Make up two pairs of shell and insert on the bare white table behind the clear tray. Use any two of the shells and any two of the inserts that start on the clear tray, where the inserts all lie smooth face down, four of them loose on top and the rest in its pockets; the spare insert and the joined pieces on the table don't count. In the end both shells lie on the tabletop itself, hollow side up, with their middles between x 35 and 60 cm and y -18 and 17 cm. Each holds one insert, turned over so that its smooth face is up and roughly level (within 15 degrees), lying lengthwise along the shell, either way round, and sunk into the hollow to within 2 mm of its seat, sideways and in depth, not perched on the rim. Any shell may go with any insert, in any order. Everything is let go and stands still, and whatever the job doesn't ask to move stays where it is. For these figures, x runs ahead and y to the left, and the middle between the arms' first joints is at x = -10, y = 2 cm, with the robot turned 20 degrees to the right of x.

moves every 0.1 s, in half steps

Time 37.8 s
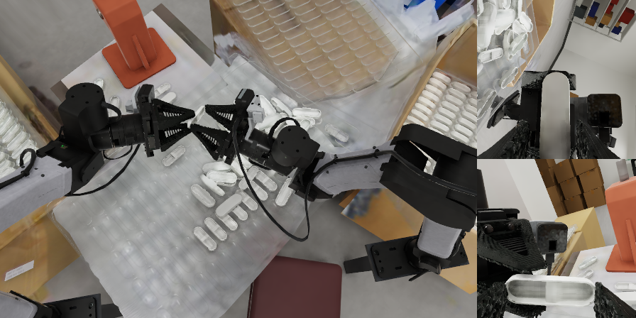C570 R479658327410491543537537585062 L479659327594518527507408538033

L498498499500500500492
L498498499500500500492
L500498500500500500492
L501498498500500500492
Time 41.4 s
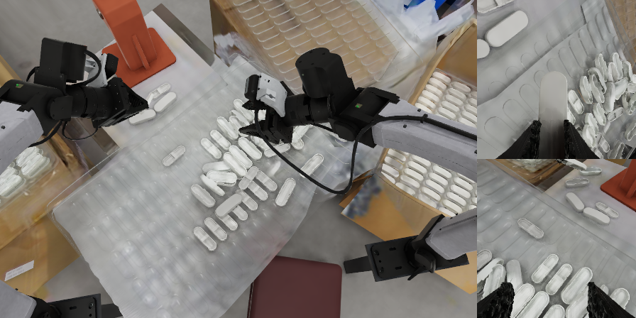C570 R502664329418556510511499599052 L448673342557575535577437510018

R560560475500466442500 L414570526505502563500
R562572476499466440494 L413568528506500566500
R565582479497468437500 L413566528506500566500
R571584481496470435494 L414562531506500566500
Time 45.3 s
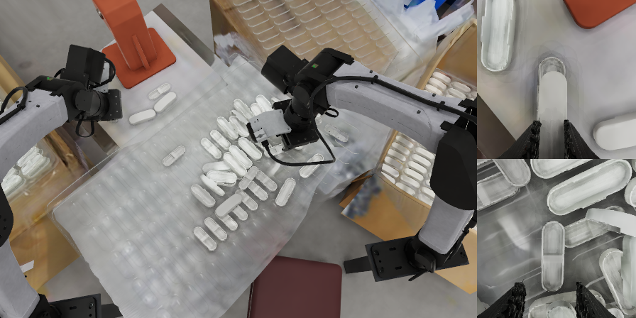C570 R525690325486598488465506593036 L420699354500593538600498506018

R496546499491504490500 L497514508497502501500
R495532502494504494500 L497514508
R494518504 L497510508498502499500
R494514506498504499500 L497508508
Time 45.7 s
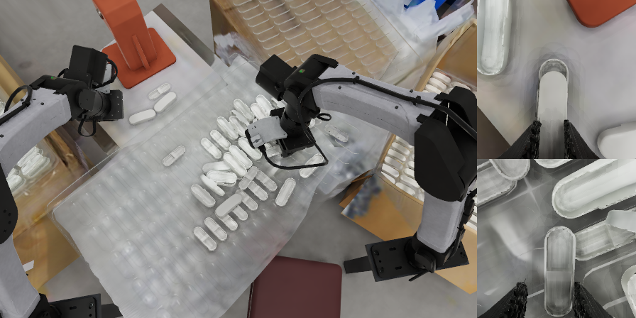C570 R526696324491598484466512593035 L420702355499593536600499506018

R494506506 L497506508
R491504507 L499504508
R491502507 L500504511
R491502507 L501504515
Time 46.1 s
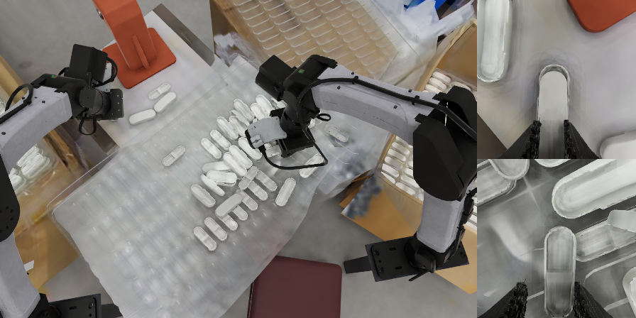C570 R526696324491598483466513593035 L419702357499593537600499506018

R491502507 L499506515
R491502507 L500510511
R494502506 L500508506
R494502504 L501508503
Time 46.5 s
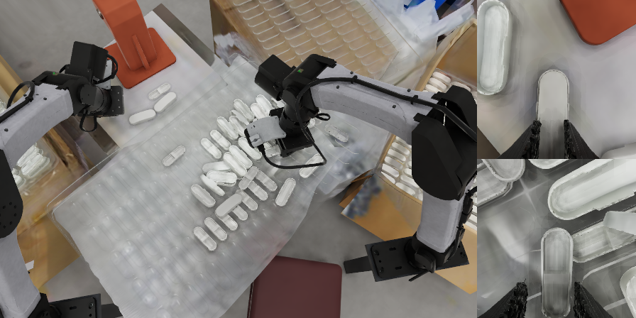C570 R526696324491598483467513594035 L419703359499593537600499506018

R494502504 L501508498
R494502504 L501508498
R497502503502500501495 L501508498496502499516
R497502503502498501495 L501508498496502499516
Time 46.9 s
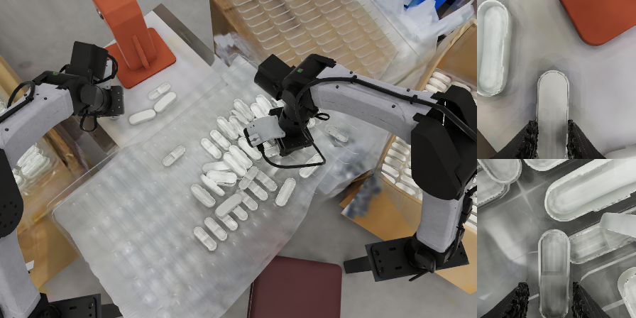C570 R525697325490598484468513594032 L419703359499593537600499506028

R497502501500498500492 L501506498498502499510
R499500502500498500492
R500500500500498500492 L503496499
R502500501500498500492 L503496499
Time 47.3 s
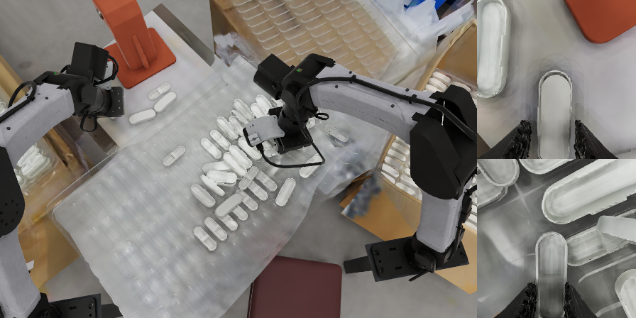C570 R525697325490598483468512594021 L419704359499593536600499505033

R502500501500500500492 L503496499
R503500499501500498494 L503498499
R503500499501500498495 L503498499
R502500501501500498495 L503496499
R503500499500500500506
R502482501505500504500 L503484499503500499500
R502466501508500507500 L503472499505500498500
R502448501511500510500 L501460498507500498500
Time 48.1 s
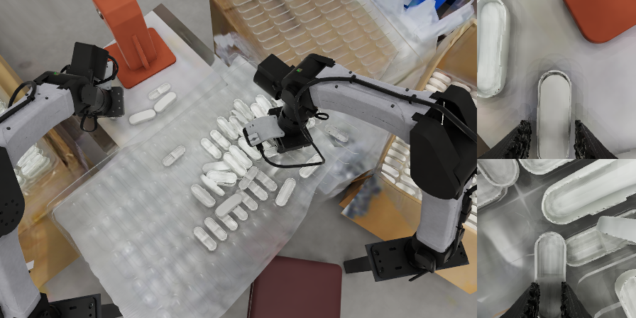C570 R525697325490598484468512594018 L419704359499593536600499505033

R502432501514500514500 L503448499510500497500
R501434498514500514500 L501450498510500497500
R503448497511500510500 L501460498507500498500
R505466493506500506500 L500476494
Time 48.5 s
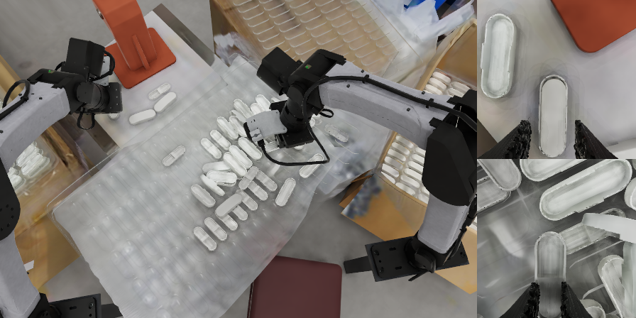C570 R524691326486598489467506594018 L419700359500592539600498505033

R505478491 L498484493
R505478491 L498486493
R505478491 L498486493
R502478494502500505500 L500486494
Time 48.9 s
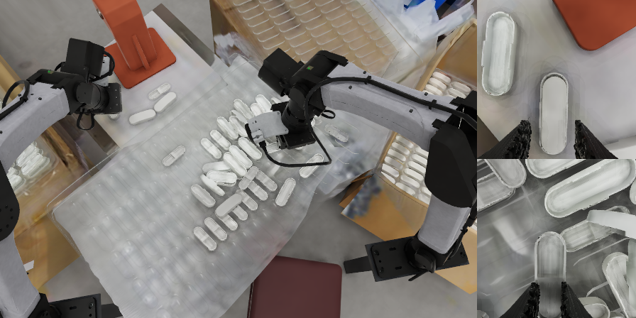C570 R525690325486598489467506594018 L419699359500592539600498505033

R501480498 L499486496
R501488498 L501492498
hold
R501502496
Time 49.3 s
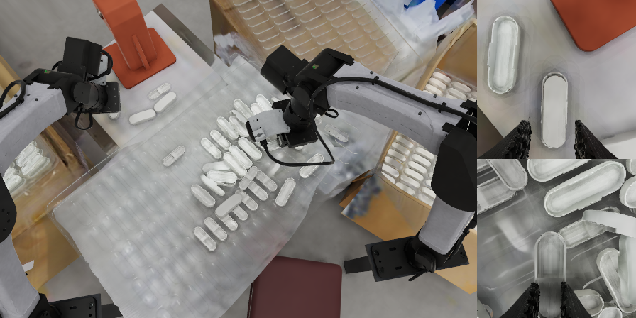C570 R525688326484598491467504594018 L419697359500592540600498505033

R501502496
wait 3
R496494499502498505500 L508494496500500494500
R492488499505498508500 L513486494498498489500
R480470501514494520500 L527460484496498475500
R466450507525492530500 L540436478495496462500
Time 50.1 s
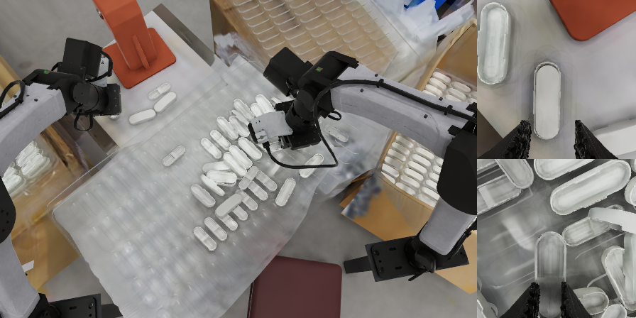C570 R525687324482598492467501594018 L421697356506593537600492504033

R454440511532488540500 L553418472494494451500
R444438514537486545500 L562412471492492446500
R438448518538486548500 L567422469492492442500
R435458521538486548500 L571432468490492441500
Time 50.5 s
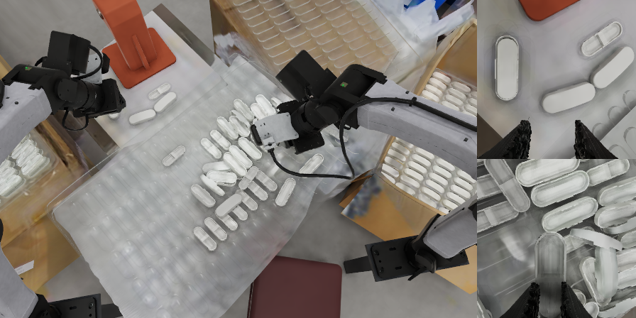C570 R522680323465593505463481591018 L430687351527590534595469507033

R430462523540486549500 L574438465490492439506
R424460528541486551500 L576448460488492438506
R421454529544486554500 L578456456487494438506
R419446530545486557500 L583452466489494436500
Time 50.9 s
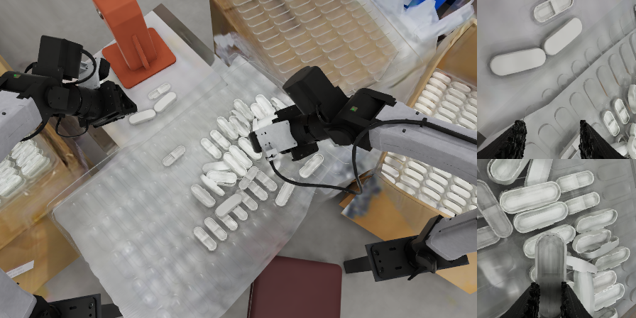C570 R516680323448584515463462585018 L439681342548583529583446515040

R417442529547486558500 L586444474494494436500
R417434529549486558500 L587436477496494435500
R417430529549486558500 L590432475498496435500
R419424528550486561500 L596430475501496434500
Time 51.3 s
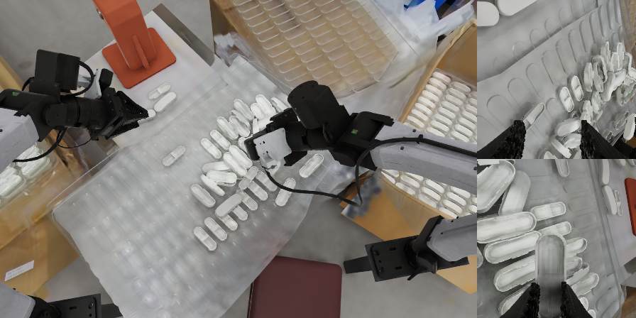C570 R508679324431569524468442575018 L449677336567569527564427524040

R422420527549486563500 L596428475501498434507
R423418525549486563500 L594426477501498434507
R423420523548486560500 L590422482501498434505
R429428521545488557500 L583420483504498437500
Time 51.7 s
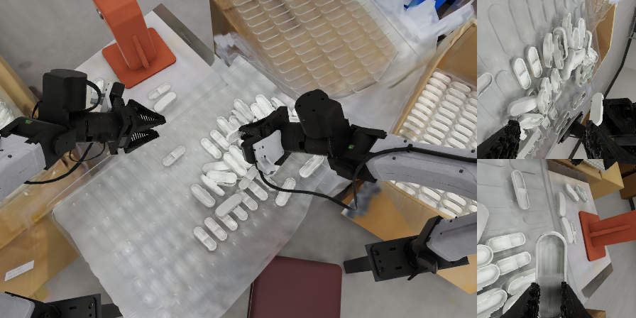C570 R500673326416546530479423560018 L460672329582550527542415532047

R445446516537492543500 L566428494507500451500
R450448514535492543500 L556428497509500457500
R453444513535492543500 L549432499510500461500
R455452511532492540500 L545440493509502465500
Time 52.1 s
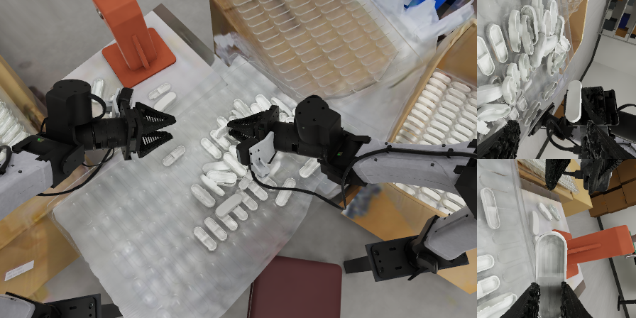C570 R494671327409529531489414550018 L467668327589536528525410535048

R461456507531492537500 L541444494509504469500
R466454507529494536500 L536446496512504473500
R469456504528494534500 L531448496511504474500
R475462504524496528500 L527454497511504481500
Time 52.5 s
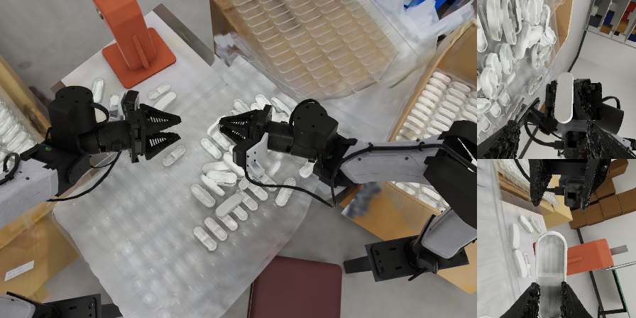C570 R490668328406516530498409541018 L470666326592528529516408536048

R478464503522496527500 L525456496512504483500
R477466504522496527500 L523460496512504485500
R478470503521496525500 L521466495511504487500
R480470503517496523500 L518466498513504488500
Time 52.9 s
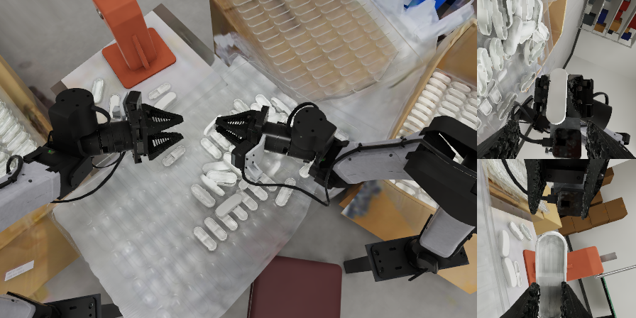C570 R488668328405508529503407536018 L472664325592524529513408537048

R482464504517498523500 L515468499512504490500
R483464505516498521500 L513470498514504492500
R485468505513500517500 L513472498514504492500
R487470506512500515500 L513472498514504492500
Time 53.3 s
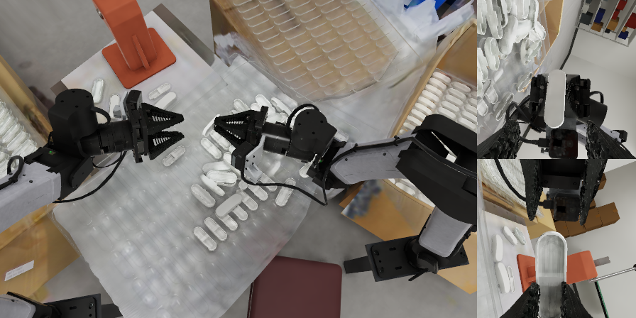C570 R487667328404504528506406534018 L473663325593523530511407535048

R487472506510500514500 L511476498511504493500
R487474506510500514500 L509480499508504495500
R487476506509500512500 L504488501505502498500
R492474505509500512500 L502494501
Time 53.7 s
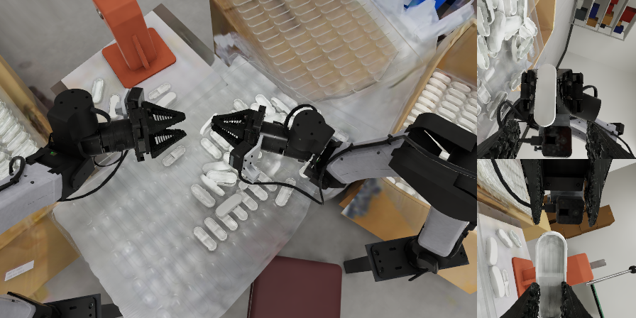C570 R486666328404501527509406532018 L474661325594519529510406532048

R497478503505500508500
R499488502
hold
hold
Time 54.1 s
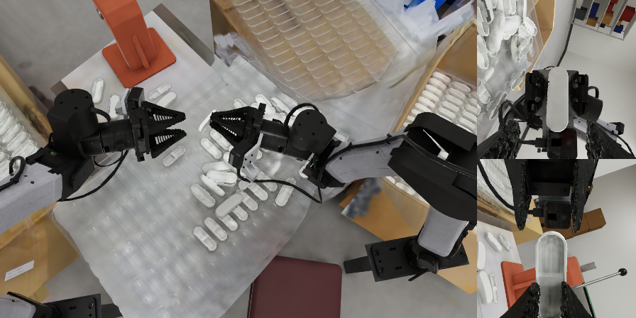C570 R486663328404496527512405529018 L474660325594519529510406531048

R501504503
R499504502
R499504502
R501504503
R502504501
R502504501
R502504501
R500504500
R502504501 L515502505502504501500
R502504501 L527504508502506501500
R502504501 L534506512502508501500
R500504500 L532520512499508502500
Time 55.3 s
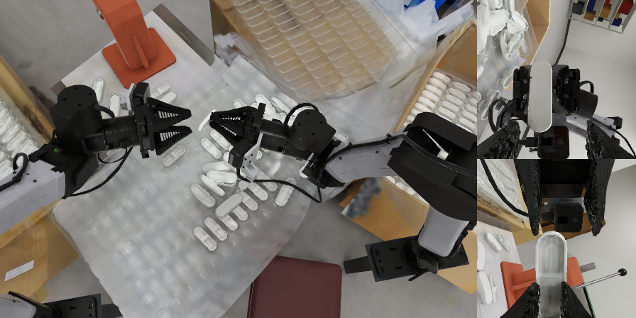C570 R485663329404496527512405529018 L478657325595517527509404528048

R500504500 L526534511496506505500
R500504500 L523538508494504504500
R502504501 L520532509494504504500
R500504500 L519530507495504502500
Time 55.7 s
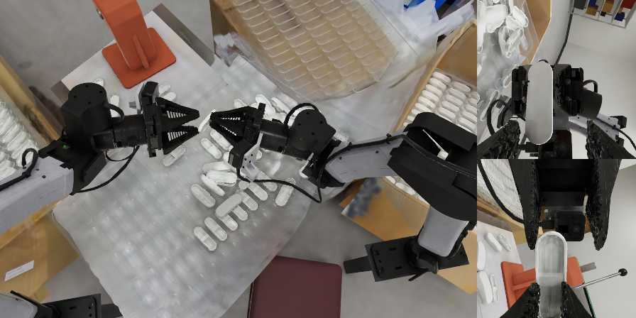C570 R485663329404497527512405529018 L481658325596517524510404527048

L519530507495504502500
L518532504494504504500
L514528507495502502500
L510528508
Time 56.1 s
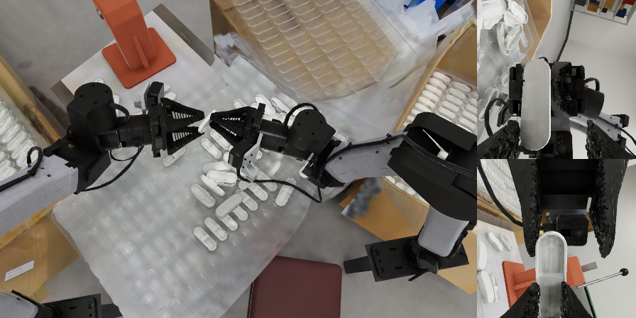C570 R485663329404497527511405530018 L483658325596517522511404527048

L505530510495500502500
L503530510494500504500
L503528510
L503528510
L504526508
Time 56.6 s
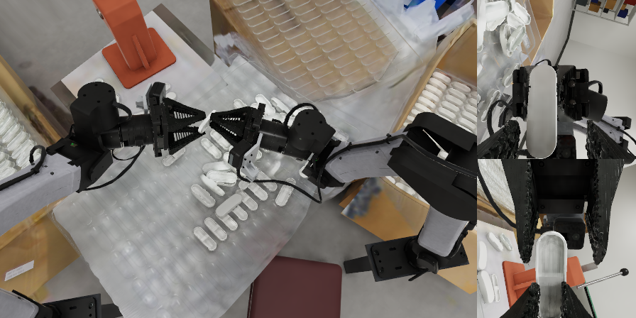C570 R485663329404497527511405530018 L483660325596518522512405528048

L501518504
L499506502
hold
hold
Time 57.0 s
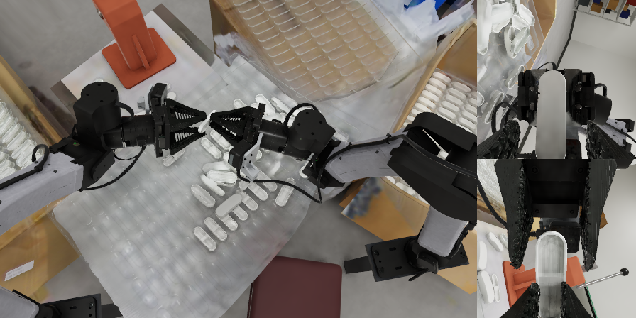C570 R485663329404497527511405530018 L484661326596519522512405529048

hold
hold
hold
hold
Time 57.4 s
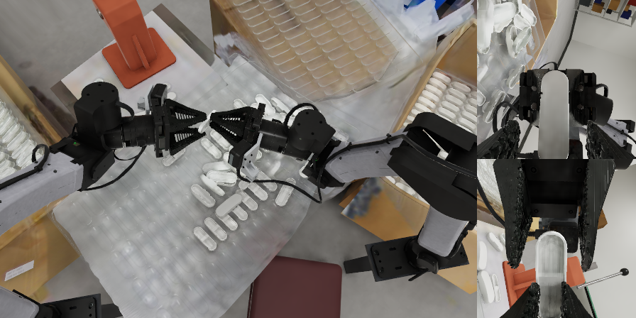C570 R485663329404497527511405530018 L484662326596520521513405529048

L499500502501500498495
L500500500501500498495
L500500500501500498492
L500500500501500498492
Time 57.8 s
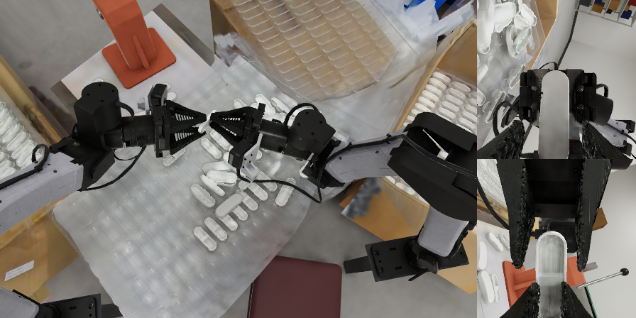C570 R485663329404497527511405530018 L484662326596520521513405529040

L500500500501500498492
L500500500501500498492
L500500500501500498492
L500500500500500500492
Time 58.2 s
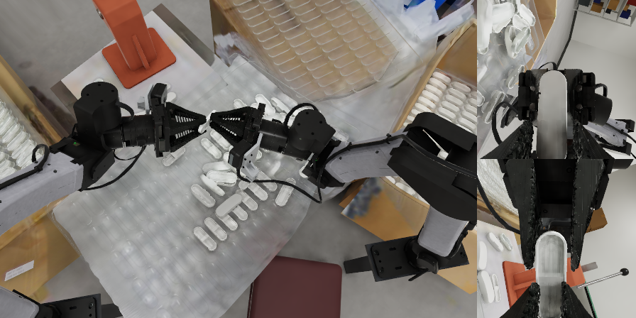C570 R485663329404497527511405530018 L484661326596519521513405529028

L500502500500500500492
L498502499500500500492
L500502500500500500492
L498502499500500500492
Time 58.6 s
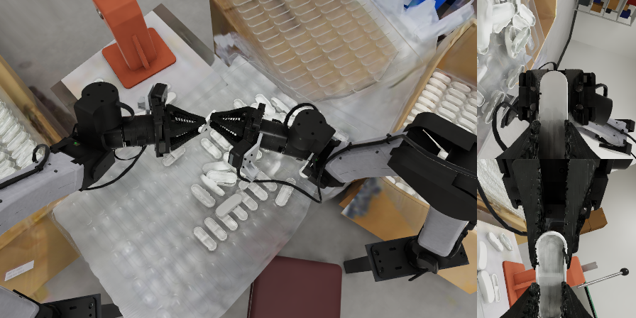C570 R485663329404497527511405530018 L484662326596519521513405529019

L498500499500500500492
L498500499500500500493
L498500499500500500495
L498500499500500500506
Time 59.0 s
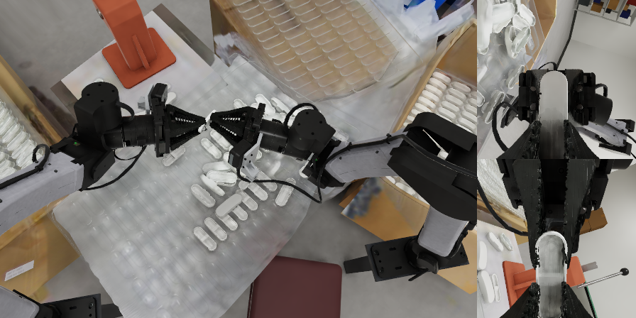C570 R485663329404497527511405530018 L484662326596519521512405529018

hold
hold
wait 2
R500500500500500500516
R500500500500500500516
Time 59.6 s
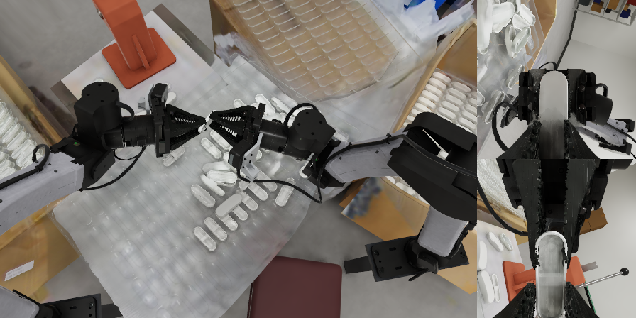C570 R485663329404497527511405530028 L484662326596519521512405529018

R500500500500500500510
hold
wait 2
R518500492499502497500 L482504508501500504500
R537500481496502494500 L463506519504500508500
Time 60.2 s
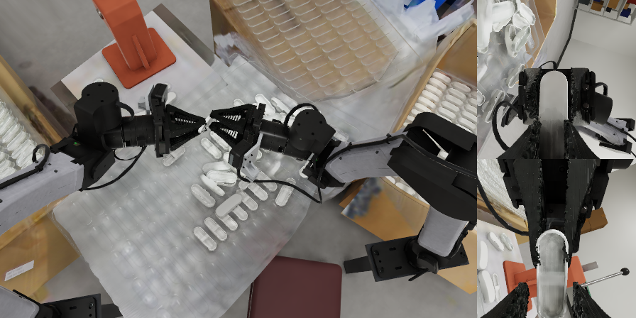C570 R486665328404499527510405531033 L483662326596519521513405528018

R555502473488504485500 L447514528506502519500
R564486470484506479500 L436520534507502528500
R562478469481508476500 L438518537510504536500
R561494473477510470500 L440524531511508540500
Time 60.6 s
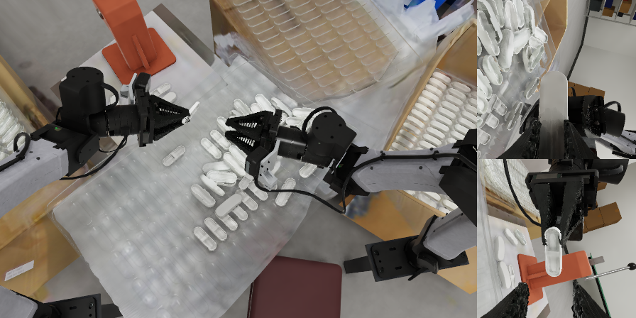C570 R494661323404506527504407535033 L475663331594527523521405523018

R562520476471512464500 L433538527508508548500
R563540478468514459500 L426554528506508553500
R566546477466514458500 L416564531505506557500
R568544476468514459500 L410568531505506562500
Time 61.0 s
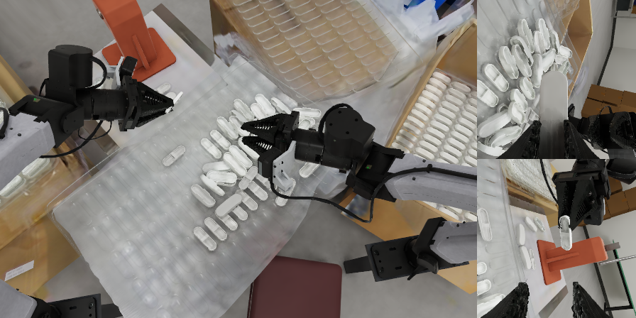C570 R503660319408524530492412547033 L464666339586545523543410512018

R569542474468514459500 L404568529505506563500
R569534474468512459500 L403564526506506564500
R570524472470512459500 L401562526506506564500
R567510473471512462500 L401562526506506564500
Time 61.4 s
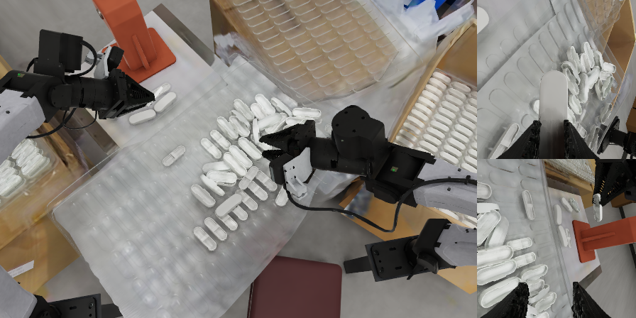C570 R512664314416546528478423560033 L452672346573564526565424504018

R550500480480510473500 L399560527506504564500
R534500489487508483500 L398556529506504564500
R521502495493506489500 L395554530506504564500
R511494500498504495500 L395550532508504565500
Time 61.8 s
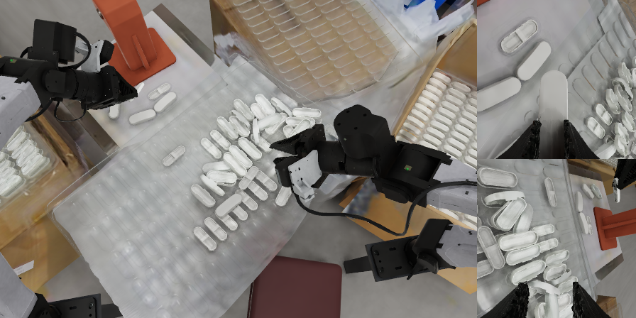C570 R517667311422556526472431567033 L439678353554578531583444496018

R505482504 L393550531508504565500
R502476505 L392548533508504565500
R501476504 L391546535508504565500
R501480503 L389542536508504565500
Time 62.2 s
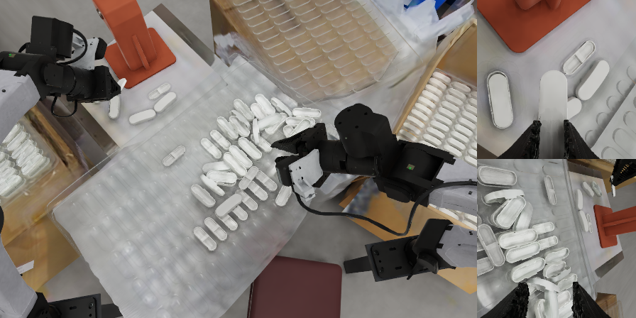C570 R518665311422557527473431567033 L427684359533587536594468490018

R501490503 L393542536506502560500
R499496502 L402538535506500553500
L424526528505498540500
L435524525504498531500
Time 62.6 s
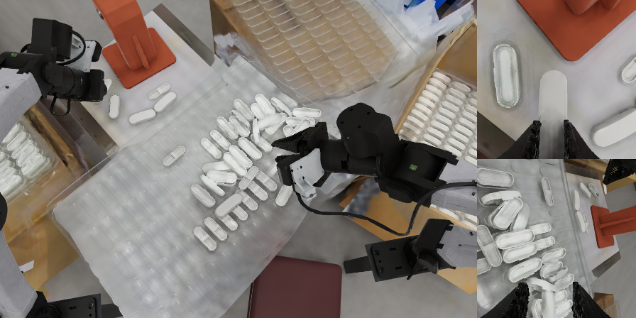C570 R518664311422556528473430566033 L417690362517591538598487487018

L446524525502496524500
L449528524499494521500
L457522518498494518500
L462516516497494514500
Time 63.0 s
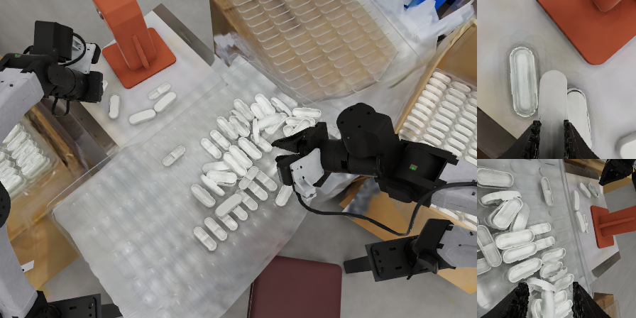C570 R518664311422556528473430566033 L413694364512592537599493488018

L465510515498494512500
L465512515498494510500
L465516513497494509500
L466518511497494509500
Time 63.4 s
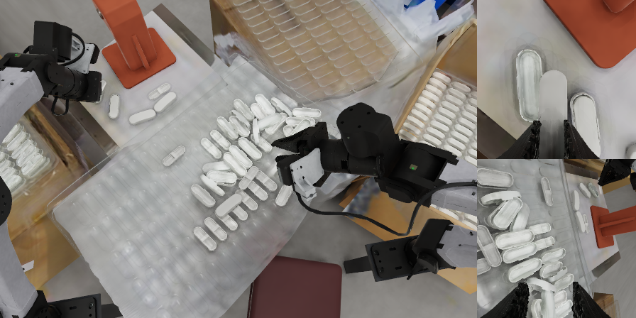C570 R518664311422556528473430566033 L411696365511592537599493488018

L468518512497494509500
L471512511497494509500
L473506509498494510500
L475500510498494510500
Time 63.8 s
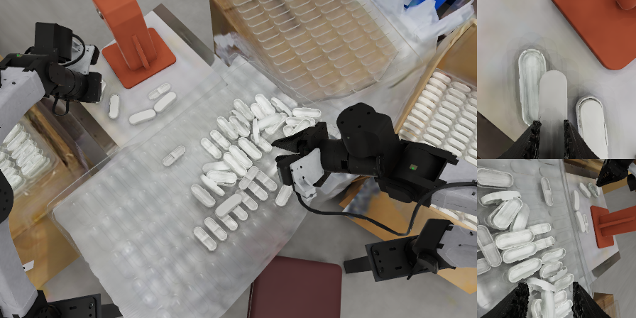C570 R518664311422556528474430566033 L410698365510593536599493489018

L476500508498494510500
L476500508498494510500
L477502504497494509500
L478504501495496507500
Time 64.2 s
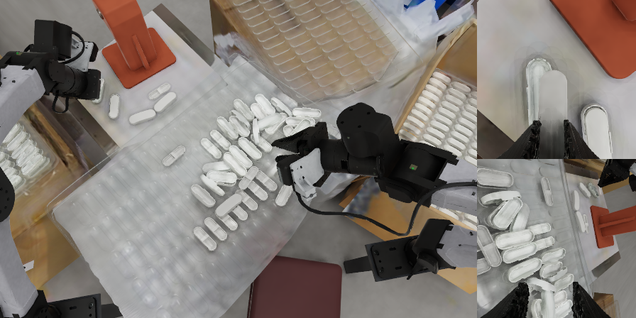C570 R518664311422556528474430566033 L409697368508592538599496490018

L483506494494496504500
L489506490494498504500
L498506489
L503504492
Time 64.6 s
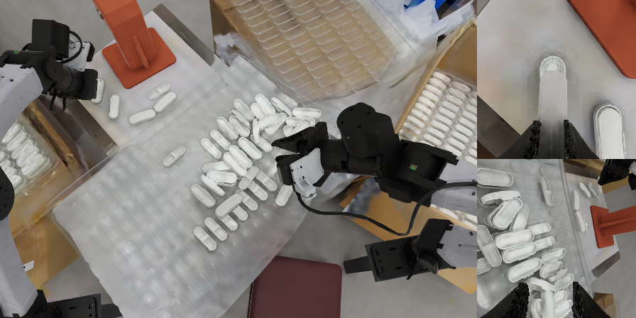C570 R518664311422556528474430566033 L407697367505593537600498492018

L504502495
L505502498
L504500499
L506500500
L504500499
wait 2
L501504504
L498510510
